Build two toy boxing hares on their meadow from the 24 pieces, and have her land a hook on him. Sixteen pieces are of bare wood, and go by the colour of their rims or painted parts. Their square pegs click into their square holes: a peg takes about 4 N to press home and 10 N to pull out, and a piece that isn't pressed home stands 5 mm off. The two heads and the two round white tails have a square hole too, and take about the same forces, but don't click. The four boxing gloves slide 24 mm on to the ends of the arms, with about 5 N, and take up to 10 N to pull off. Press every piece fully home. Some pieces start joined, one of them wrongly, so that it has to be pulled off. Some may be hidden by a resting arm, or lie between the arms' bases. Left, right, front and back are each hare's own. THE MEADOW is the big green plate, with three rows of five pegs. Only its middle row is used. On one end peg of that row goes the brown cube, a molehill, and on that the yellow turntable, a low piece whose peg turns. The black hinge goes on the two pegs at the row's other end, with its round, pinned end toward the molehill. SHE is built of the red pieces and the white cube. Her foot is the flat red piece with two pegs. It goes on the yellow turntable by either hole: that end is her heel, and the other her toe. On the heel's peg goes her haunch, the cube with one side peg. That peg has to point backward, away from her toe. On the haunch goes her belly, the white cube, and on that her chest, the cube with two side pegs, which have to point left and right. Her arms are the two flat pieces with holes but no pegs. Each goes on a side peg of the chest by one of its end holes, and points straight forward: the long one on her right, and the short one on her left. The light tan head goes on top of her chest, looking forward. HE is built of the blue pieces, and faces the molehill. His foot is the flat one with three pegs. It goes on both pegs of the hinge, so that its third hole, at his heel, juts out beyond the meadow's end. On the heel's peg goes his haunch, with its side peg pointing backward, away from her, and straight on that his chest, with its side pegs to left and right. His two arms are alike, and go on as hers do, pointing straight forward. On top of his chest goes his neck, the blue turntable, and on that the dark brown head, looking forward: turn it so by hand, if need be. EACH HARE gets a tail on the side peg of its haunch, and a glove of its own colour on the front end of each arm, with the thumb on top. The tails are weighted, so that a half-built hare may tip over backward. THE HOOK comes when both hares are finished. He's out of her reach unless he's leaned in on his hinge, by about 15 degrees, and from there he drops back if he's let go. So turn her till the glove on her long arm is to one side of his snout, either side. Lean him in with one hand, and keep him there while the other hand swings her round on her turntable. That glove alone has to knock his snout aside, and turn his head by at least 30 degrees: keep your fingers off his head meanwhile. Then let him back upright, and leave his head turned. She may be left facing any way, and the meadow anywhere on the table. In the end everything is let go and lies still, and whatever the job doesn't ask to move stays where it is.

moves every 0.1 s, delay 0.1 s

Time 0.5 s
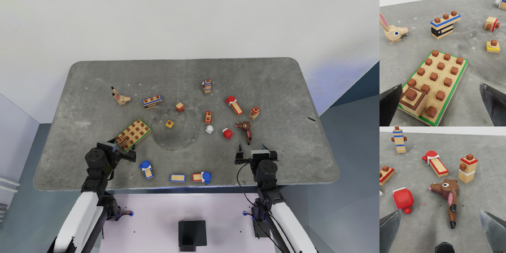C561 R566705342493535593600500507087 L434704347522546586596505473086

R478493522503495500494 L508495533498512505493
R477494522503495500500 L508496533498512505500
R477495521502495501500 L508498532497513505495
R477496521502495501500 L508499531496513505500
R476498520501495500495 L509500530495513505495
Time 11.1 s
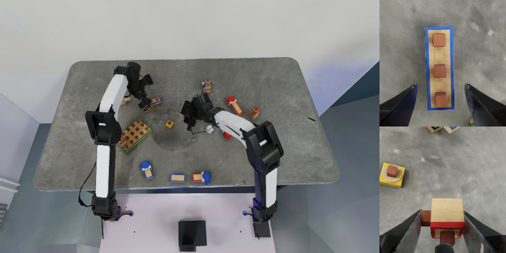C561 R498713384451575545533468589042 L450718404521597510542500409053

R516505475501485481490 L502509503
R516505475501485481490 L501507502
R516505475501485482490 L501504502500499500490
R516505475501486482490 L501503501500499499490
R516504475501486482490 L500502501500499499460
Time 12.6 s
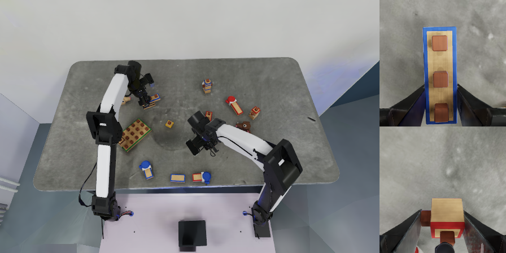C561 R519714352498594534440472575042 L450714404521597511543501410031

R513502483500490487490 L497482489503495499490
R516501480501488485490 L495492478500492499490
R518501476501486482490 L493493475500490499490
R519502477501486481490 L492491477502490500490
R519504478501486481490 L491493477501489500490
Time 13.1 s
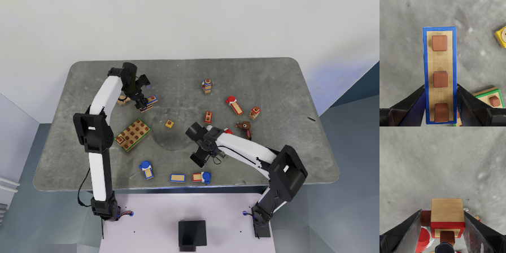C561 R524714344511592537422485561042 L448708394521597514552501414031

R519506480501486481490 L491494476501489500490
R514513487500490487490 L490493473500488500490
R510518493500495492490 L489493471500487501490
R505519497500498496490 L489493472500487501490
R503513498500498497490 L492495483501491500490
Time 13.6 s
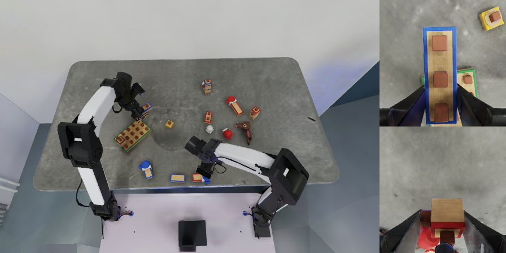C561 R530719337522588541412500548042 L444706379518597515566499425031

R503510498 L495498489502493500490
R503510498 L495502490501494500490
R503513498 L496506493501496501490
R503513499 L497509498
R503512499 L498508501
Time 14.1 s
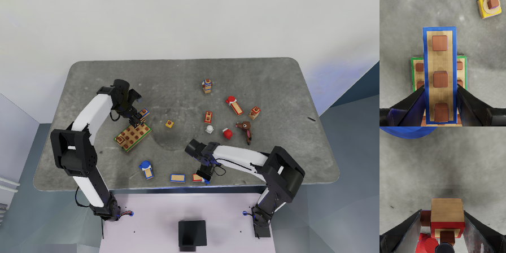C561 R530724337522588541411501546042 L442708373517597515573498431031

R504508499 L499504502
R504505498 L499503503
R504503498 L499504502
R505502498 L499505502
R505502498 L499506502
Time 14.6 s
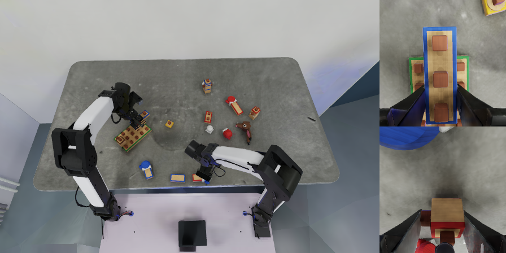C561 R529726337522588542411501546042 L442711372516597516573499431031

R505502498 L499505502
R503501499 L499503502
R502501499 L498500502
L498500501
hold
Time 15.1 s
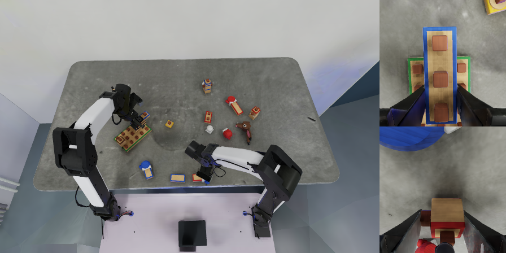C561 R530726337523588542411501546042 L442713373516597516573499431031

hold
L499499501
hold
hold
hold
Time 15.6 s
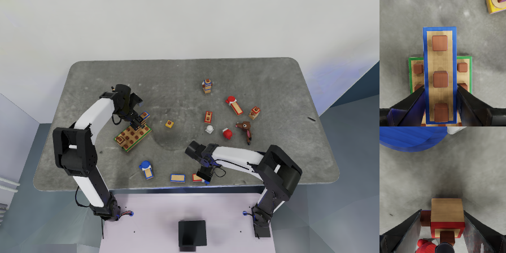C561 R530726337523588542411502546042 L442713373516597517573500432031

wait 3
L500503500
L500506500
L500505500
L500504500
L500504500
L500505500
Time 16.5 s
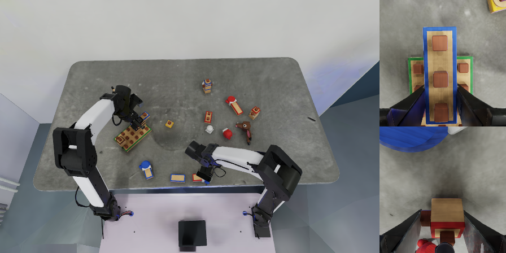C561 R530726337523588542411502546042 L442715373516597517573500432031

L500505500
L500506500
L501507500
L500506500
L500504500
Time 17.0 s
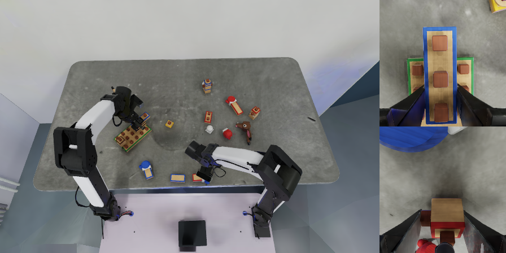C561 R530726337523588542411502546042 L442716373516597518573500432031

L500503499
L500503499
L500503499
L500502499
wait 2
L499510496498499500490
L498517494496499501490
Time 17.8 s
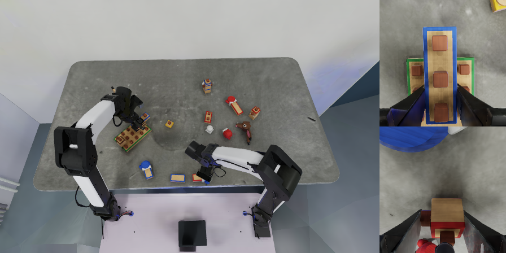C561 R530726337523588542411502546042 L442717373516597518573500432031

L498519493495499501490
L498518492495499501490
L498517491495499501490
L498517491495499501490
L498516491495499501490
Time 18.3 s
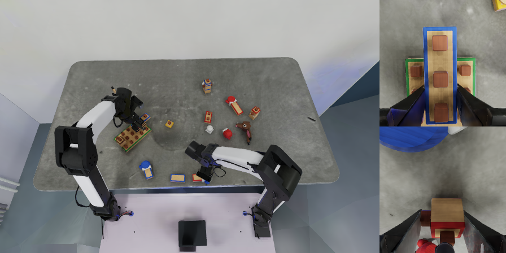C561 R530726337523588542411502546042 L442718373516597518574500432031

L500506497498499500490
L501496501500500500490
L500498501
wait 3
R500500501500500500524 L505500496500503500490
R500499501500500500524 L509500492500507500490
